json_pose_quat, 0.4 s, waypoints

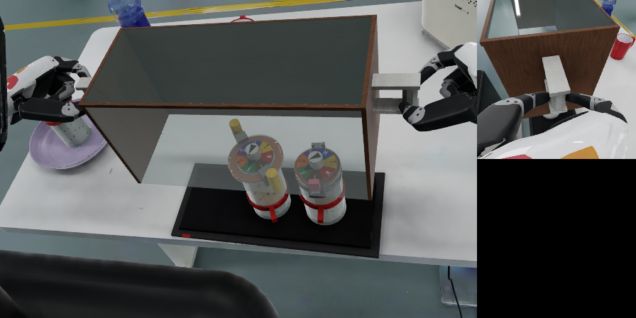R 373 -216 289, 20 84 -50, 97 -23 0, 15, tips -8 113 203, -9 153 206, -16 119 145, -37 124 145, -55 128 144. L 384 204 289, 16 -85 -51, 98 18 0, 15, tips -17 126 183, -11 170 182, 1 134 131, 21 141 129, 39 150 128. Camera -16 -215 715, 54 32 -77, 21 -95 -25
{"right": {"position": [0.373, -0.216, 0.289], "rotation": [0.310, -0.677, -0.538, -0.394], "gripper": 0.015, "thumb": [-0.008, 0.113, 0.203], "index": [-0.009, 0.153, 0.206], "middle": [-0.016, 0.119, 0.145], "ring": [-0.037, 0.124, 0.145], "little": [-0.055, 0.128, 0.144]}, "left": {"position": [0.384, 0.204, 0.289], "rotation": [0.382, 0.555, 0.668, -0.315], "gripper": 0.015, "thumb": [-0.017, 0.126, 0.183], "index": [-0.011, 0.170, 0.182], "middle": [0.001, 0.134, 0.131], "ring": [0.021, 0.141, 0.129], "little": [0.039, 0.150, 0.128]}}

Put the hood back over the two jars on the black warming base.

{"right": {"position": [0.373, -0.216, 0.185], "rotation": [0.312, -0.679, -0.536, -0.392], "gripper": 0.000}, "left": {"position": [0.384, 0.204, 0.185], "rotation": [0.382, 0.551, 0.669, -0.320], "gripper": 0.000, "thumb": [-0.017, 0.125, 0.183], "index": [-0.010, 0.170, 0.182]}}
